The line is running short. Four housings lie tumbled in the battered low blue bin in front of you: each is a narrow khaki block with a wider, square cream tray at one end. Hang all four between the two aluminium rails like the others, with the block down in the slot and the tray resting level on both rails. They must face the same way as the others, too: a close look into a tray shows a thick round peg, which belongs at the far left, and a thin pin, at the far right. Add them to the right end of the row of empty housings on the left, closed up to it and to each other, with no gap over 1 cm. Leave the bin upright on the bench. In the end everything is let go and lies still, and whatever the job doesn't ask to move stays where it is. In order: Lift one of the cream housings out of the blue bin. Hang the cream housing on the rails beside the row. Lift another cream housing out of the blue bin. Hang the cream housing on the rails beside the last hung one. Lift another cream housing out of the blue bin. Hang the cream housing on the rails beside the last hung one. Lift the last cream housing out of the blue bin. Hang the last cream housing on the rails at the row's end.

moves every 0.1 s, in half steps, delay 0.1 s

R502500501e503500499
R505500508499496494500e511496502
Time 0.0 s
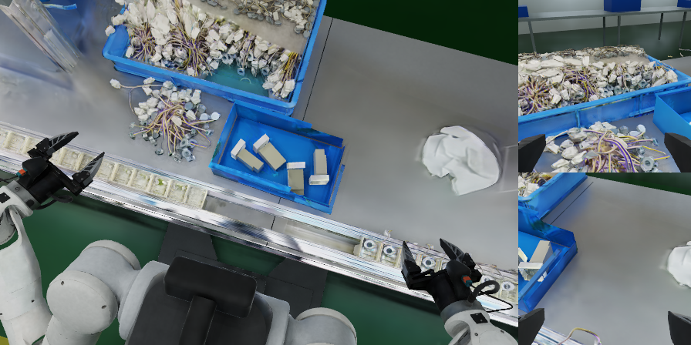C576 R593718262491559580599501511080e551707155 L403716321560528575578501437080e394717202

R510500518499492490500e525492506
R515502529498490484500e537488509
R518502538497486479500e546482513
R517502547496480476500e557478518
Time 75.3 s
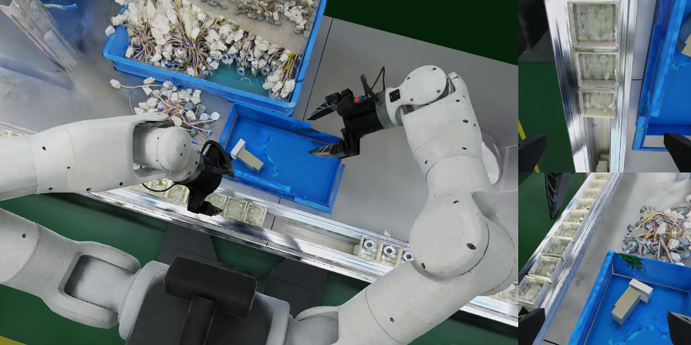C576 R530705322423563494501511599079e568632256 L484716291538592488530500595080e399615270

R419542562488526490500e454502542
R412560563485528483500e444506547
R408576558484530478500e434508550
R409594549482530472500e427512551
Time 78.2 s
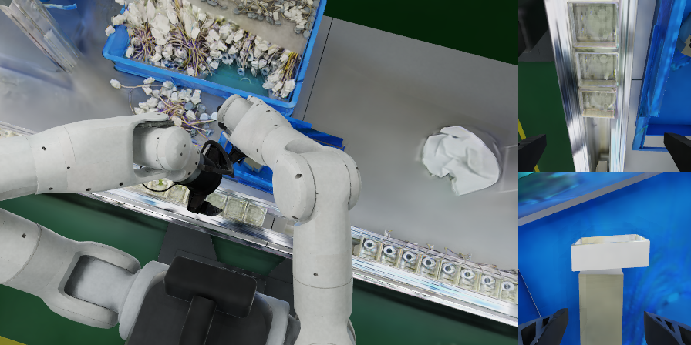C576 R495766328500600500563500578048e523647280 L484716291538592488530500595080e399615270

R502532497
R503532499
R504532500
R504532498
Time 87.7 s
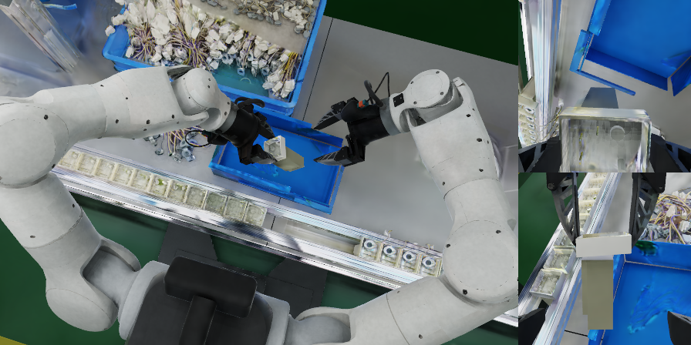C576 R535706316425565490503519598079e582642248 L512714316565574483501521598051e420620289

L503504492500504507490e512498500
L509516468500516522490e542490498
L518530438504530538490e581484495
L522540414506538554490e613484487
L520544399506542561490e630490479
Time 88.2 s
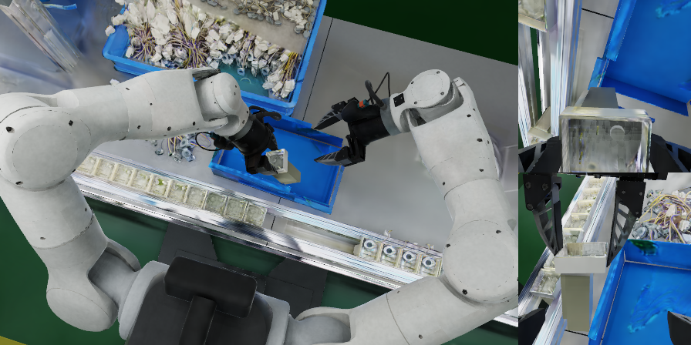C576 R535706316425565490503519598079e582642248 L513719307545586477510521597051e431618288

L517542397507540559490e630500472
L511538402509534553490e618510469
L505530418509526541490e593514470
L504520446505516525490e558512480
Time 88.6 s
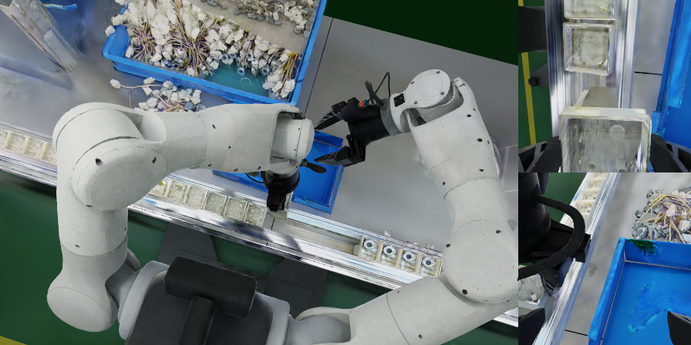C576 R535706316425565489503519598079e582642248 L515727287500597476526523594051e454617283

L502508478501506510490e524506492
L502502497
hold
hold
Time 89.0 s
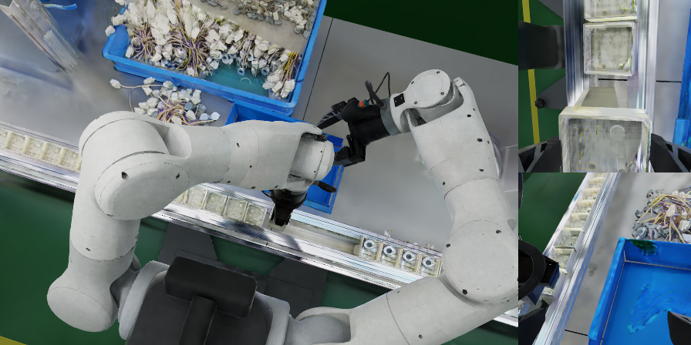C576 R535706316425565489503519598079e582642248 L516728282492597477528524593051e460619280

hold
L499508502
L502516501
L502516501
L500512500
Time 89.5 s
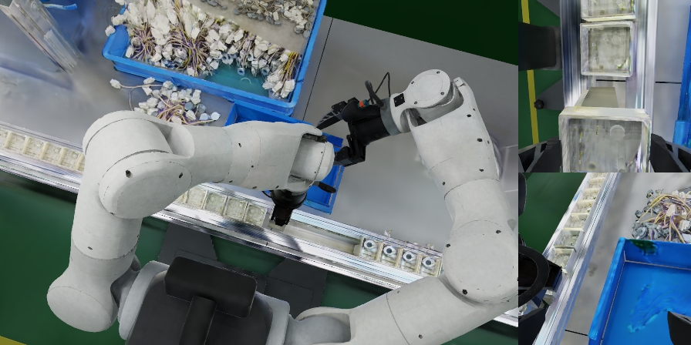C576 R535706316425565489503519598079e582642248 L516730282491597477528524593051e461619281

L501508503
L502506504
L501506506
L500506504503500499490
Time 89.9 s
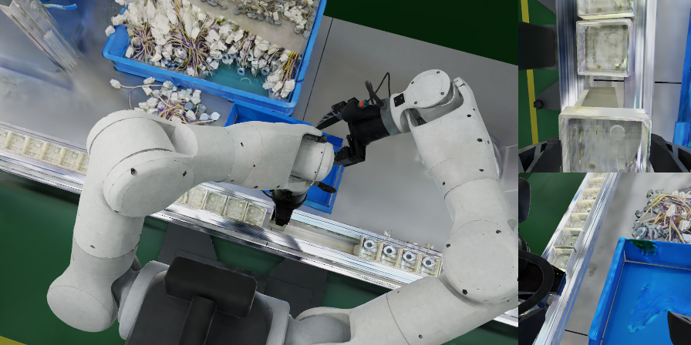C576 R535706316425565489503519598079e582642248 L516732283491597477528525593051e462620281

L498508499507500497490
L498506492509500497490
L496504488515500495490
L495502485520500494490
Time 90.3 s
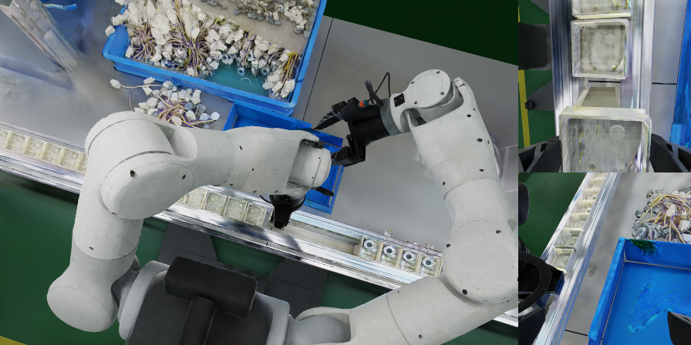C576 R535706316425565490503519598079e582642248 L516733282493598482528519594051e462619280

L496500488515502495490
L498504489512502496490
L497508486515500495490
L495512490513502499490
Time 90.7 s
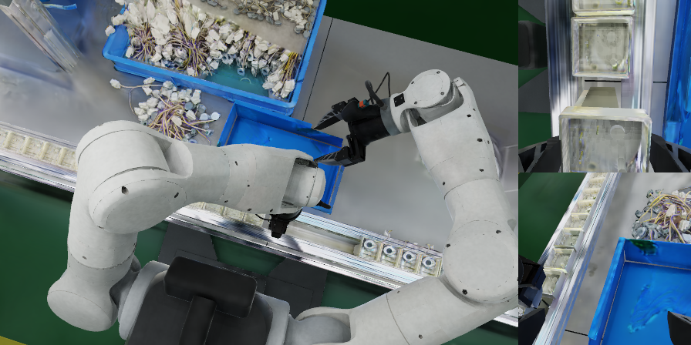C576 R535706316425565490503519598079e582642248 L515734280497600494528507596051e461616276

L494516494507502500490e499504509
L498518496e497510519
L497520493501500498490
L497520493504500498490
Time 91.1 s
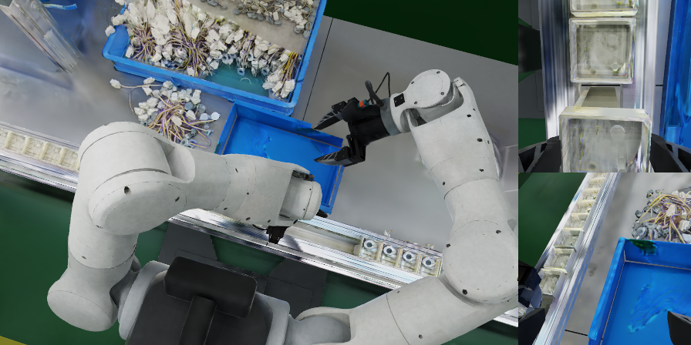C576 R535706316425565490503519598079e582642248 L514738279498600499529502596051e461616276

L496512495
L495512497e496510521
L498516499e496516528
L498518496
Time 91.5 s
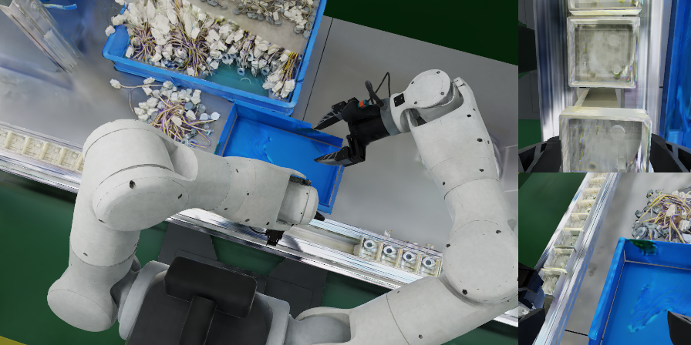C576 R535706316425565490503519598079e582642248 L514741279498600501529499596051e462617277

L498516496
L497516501
L497514501
L497510501e496512521
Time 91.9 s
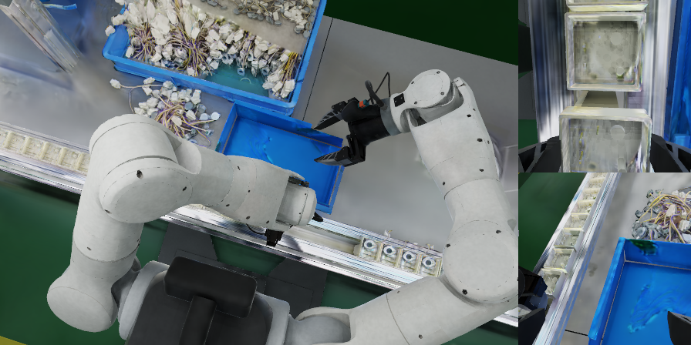C576 R535706316425565490503519598079e582642248 L514744279498600501529500596051e462619280

L497510501e494514525
L500510496
L499508497
L498508499
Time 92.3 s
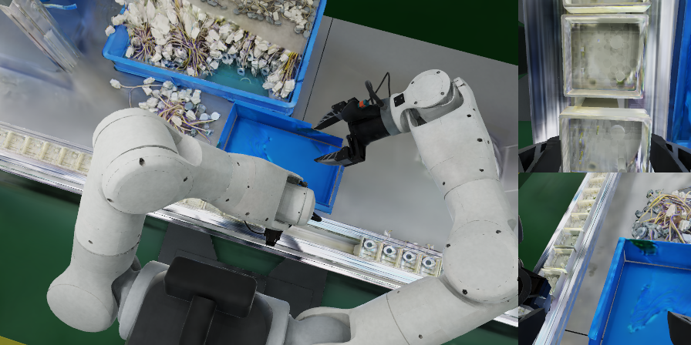C576 R535706316425565490503519598079e582642248 L513746279498600501529500596051e462621283

L498510499
L497510501
L497510501e495512518
L497506501e493512519
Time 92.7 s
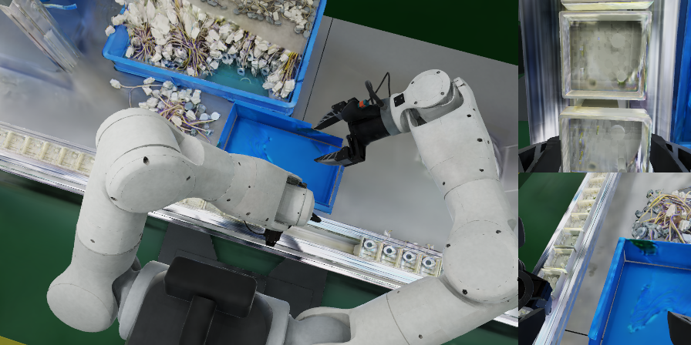C576 R535706316425565490503519598079e582642248 L513747279498600501529500596051e463622283

L499506497
L501506498
L498506499
L497508501
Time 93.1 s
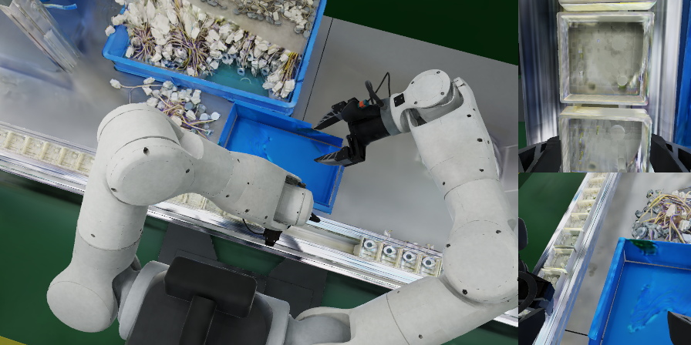C576 R535706316425565490503519598079e582642248 L513748279498600500529500596051e462624286

L497510501
L497508501
Le496506509
Le496506509
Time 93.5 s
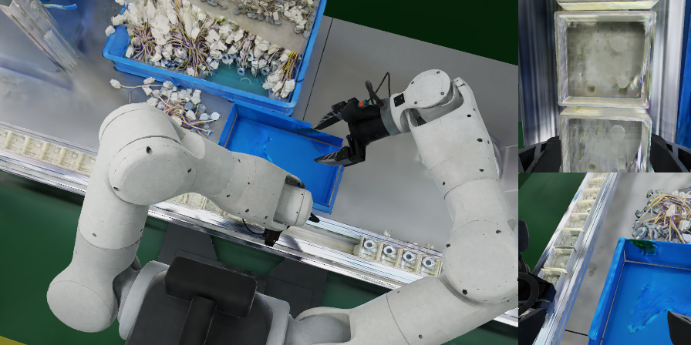C576 R535706316425565490503519598079e582642248 L513749279498600500529500596051e463624286

hold
hold
hold
L500502500500500500514
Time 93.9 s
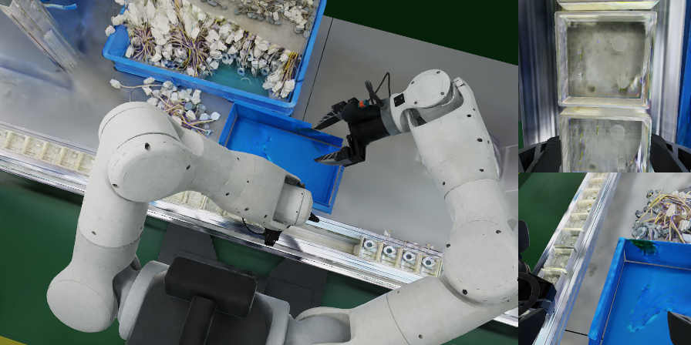C576 R535706316425565490503519598079e582642248 L513750279498600500529500596051e462625287

L500502500500500500513
L498502499500500500509
hold
hold
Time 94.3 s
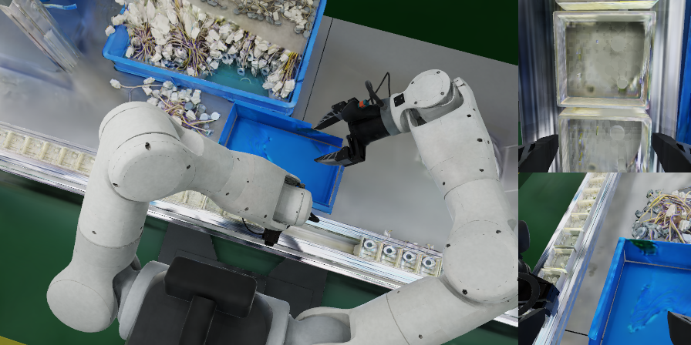C576 R535706316425565490503520598079e582642248 L513750279498600501529500596062e462625287

hold
L500470500500500500518
L500440500500500500518
L506422502501500498510
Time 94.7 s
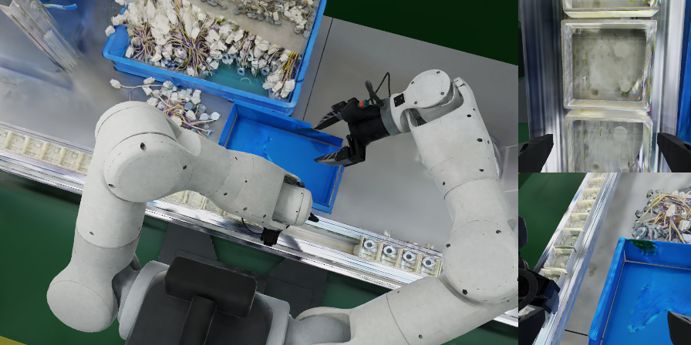C576 R535706316425565490503520598079e582642248 L512746279498600500529501596075e460623286

L506420502
L505450503e484466466
L505482503e500480474
L498498506
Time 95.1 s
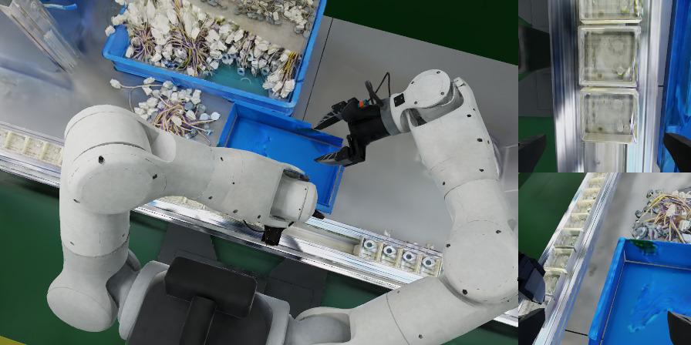C576 R535706316425565490503520598079e582642248 L513734279498600500529501596080e455617282

hold
hold
hold
hold
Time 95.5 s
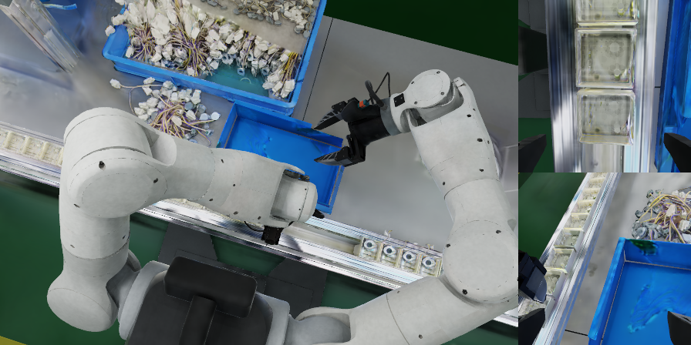C576 R535706316425565490503520598079e582642248 L513734279498600500529500596080e455616281

hold
hold
hold
hold
